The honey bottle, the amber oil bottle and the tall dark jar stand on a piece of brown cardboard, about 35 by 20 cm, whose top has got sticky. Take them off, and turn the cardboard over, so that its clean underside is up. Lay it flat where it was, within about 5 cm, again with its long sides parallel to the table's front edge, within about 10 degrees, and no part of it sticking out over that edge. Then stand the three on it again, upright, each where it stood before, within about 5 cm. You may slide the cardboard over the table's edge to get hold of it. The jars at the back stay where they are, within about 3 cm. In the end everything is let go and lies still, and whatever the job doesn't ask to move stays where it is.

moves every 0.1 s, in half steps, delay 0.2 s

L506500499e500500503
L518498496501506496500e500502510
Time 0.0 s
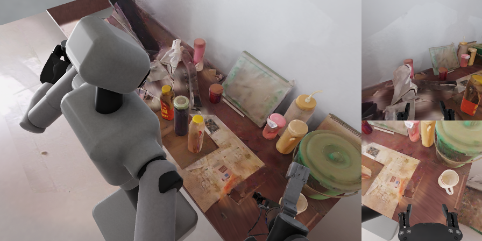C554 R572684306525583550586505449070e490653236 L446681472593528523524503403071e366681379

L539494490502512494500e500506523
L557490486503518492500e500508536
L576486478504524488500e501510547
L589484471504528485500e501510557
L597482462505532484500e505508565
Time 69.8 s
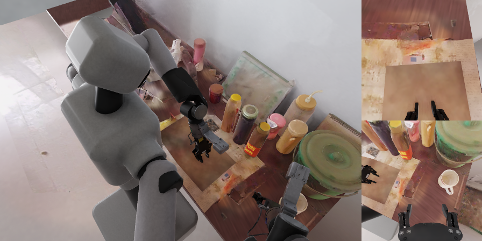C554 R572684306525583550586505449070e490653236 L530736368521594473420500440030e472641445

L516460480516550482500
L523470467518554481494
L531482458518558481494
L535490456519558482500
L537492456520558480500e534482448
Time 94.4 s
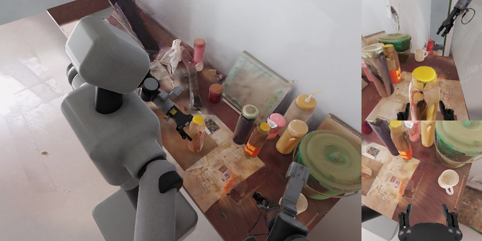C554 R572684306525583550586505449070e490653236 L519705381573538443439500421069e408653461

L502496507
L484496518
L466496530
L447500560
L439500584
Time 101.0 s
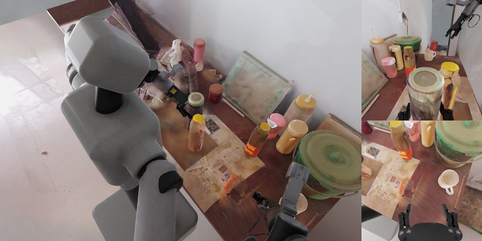C554 R572684306525583550586505449070e490653236 L519699404574537444440501420064e396646459

L462526493
L481530495
L492522497
L495512496
L498504496
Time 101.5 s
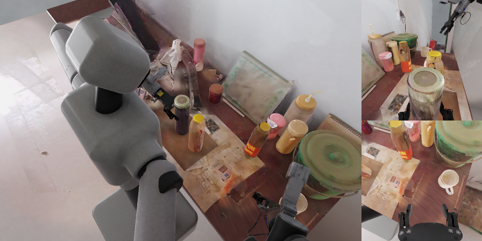C554 R572684306525583550586505449070e490653236 L505703404575537445440501420064e385642454

L498504496
L498504496
L498504496
L498504496
L497504498
L498504499
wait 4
L497502500500500500514
L497502500500500500507
L497502500499500502505
L500498503
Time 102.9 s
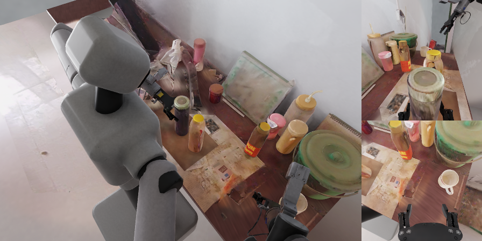C554 R572684306525583550586505449070e490653236 L505704404574537444440500420067e385642454

L502496504
L502496504
L481498518
L461498533
L450500567
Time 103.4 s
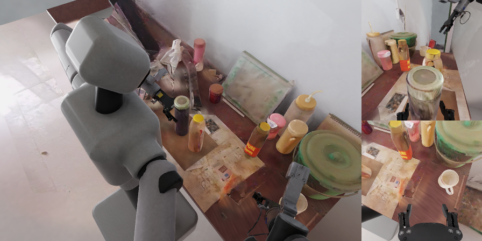C554 R572684306525583550586505449070e490653236 L504704404574537444440500420070e384641454

L445500592
L499494611503498500500
L554488616503500500500
L601486579504504498500
L622490548504506498500
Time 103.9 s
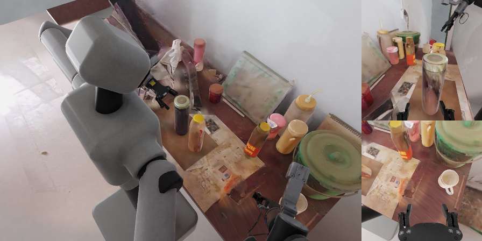C554 R572684306525583550586505449070e490653236 L497704423573537443439498421070e380638450

L629490498500510497500
L630494470500510497500
L624498443500512497500
L619500433500510497500
L612502423500510500500e610544503
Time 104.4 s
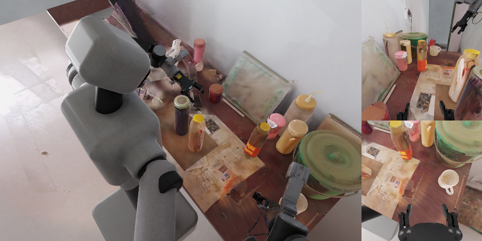C554 R572684306525583550586505449070e490653236 L527703428570538439435500424070e405648461

L608502417500510500500e610544493
L606502411497508498500
L601506407498508499500
L594506406500508500500
L590504408500508500500
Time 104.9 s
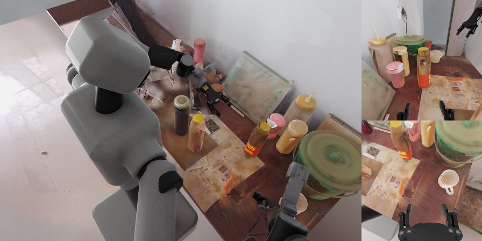C554 R572684306525583550586505449070e490653236 L554704409566538435429500429070e432657461

L570502428498506499500
L551502448
L526502477
L507500491
L501500498
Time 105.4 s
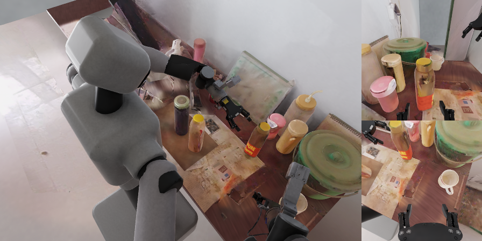C554 R572684306525583550586505449070e490653236 L572706392563537432426500433070e453661453

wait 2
L514500483500502500500
L525500469
L543498445
L556498435
L547496440
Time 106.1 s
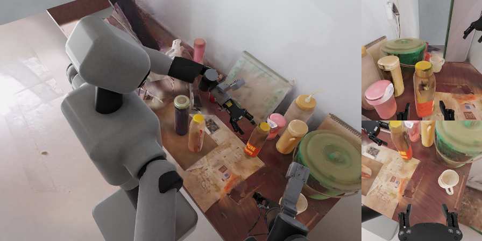C554 R572684306525583550586505449070e490653236 L576706387562538431426500433070e457662450

L536496457
L520498480500500500472
L507496491500500500472
L503496500500500500482
L503498500501500498483
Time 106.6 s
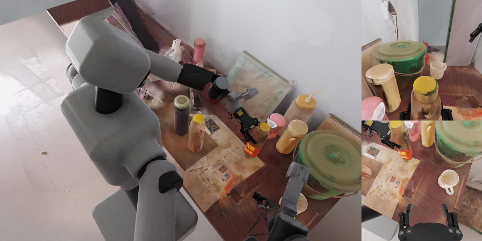C554 R572684306525583550586505449070e490653236 L585706377562537431426500433060e467663443

L503498500501500498483
L503498500
L501488498
L501478498
L501472498
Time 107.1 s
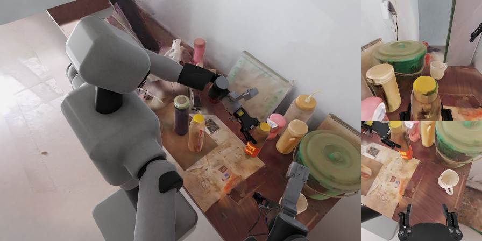C554 R572684306525583550586505449070e490653236 L585706377562538431426500433060e467663443

L502470501
L502480501
L502488501
L502494501
L502494501
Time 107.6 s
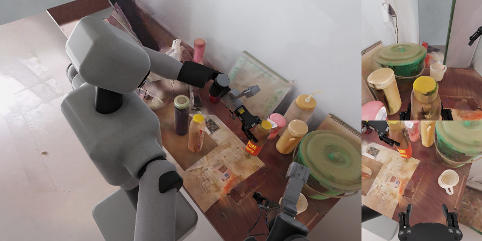C554 R572684306525583550586505449070e490653236 L585702376562538431426500433060e467661444

L502494501
L502494501
L502496501
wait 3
L486490517
L474482533
L452470561500496500490
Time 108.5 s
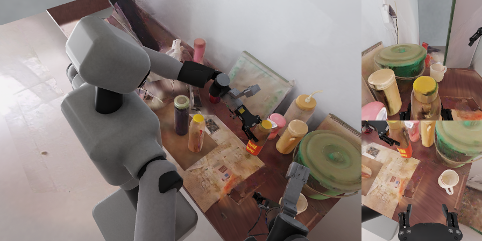C554 R572684306525583550586505449070e490653236 L585701377562538431426500433060e465661445

L435462576500494500490
L425458589500492500490
L419458589500492500490
L415460586500492500490
L412464586502492501490
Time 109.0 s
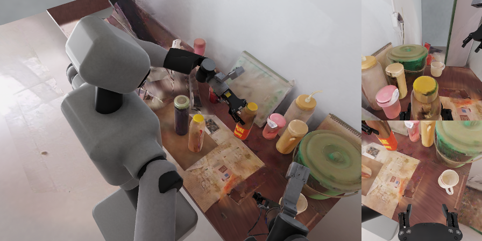C554 R572684306525583550586505449070e490653236 L570693394565537434429500430060e449656456

L407468582502494501490
L406472581501492498490
L402480576501492498490
L396486571500492500490
L391496564499492502490
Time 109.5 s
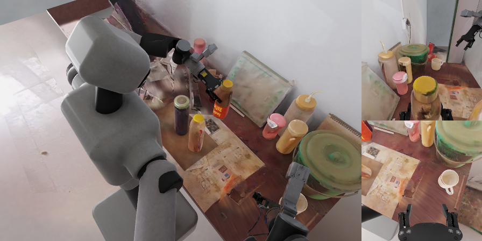C554 R572684306525583550586505449070e490653236 L547684415569537438433500426060e421649463

L386506558499492502490
L383520542500494503490
L380534533500494503490
L380548513
L382560501
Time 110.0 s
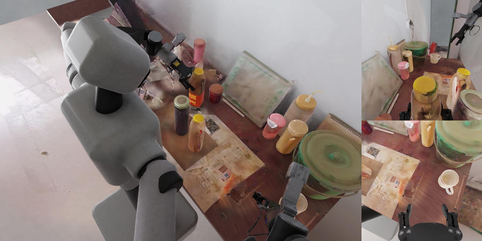C554 R572684306525583550586505449070e490653236 L519684429573537442437501422060e392642458

L393568484498496503490
L401572478498496503490
L430562476
L457552484498498506490
L479542488
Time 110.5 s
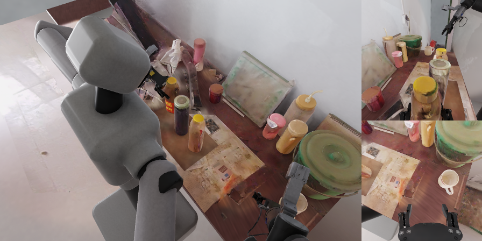C554 R572684306525583550586505449070e490653236 L493697428574537444439502421060e375635447

L486538492
L494522495
L497510495
L498506496
L498506496
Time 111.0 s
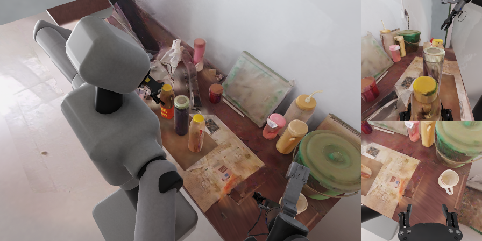C554 R572684306525583550586505449070e490653236 L489705427574538444440501420060e375635447

L500504497
hold
hold
hold
L498502499500500500514
L498502499500500500511
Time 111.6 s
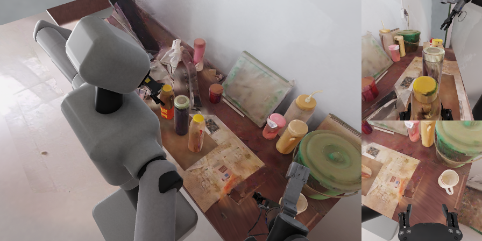C554 R572684306525583550586505449070e490653236 L489705426574538444439500420060e375635447

L497502500500500500509
hold
hold
hold
L483502512
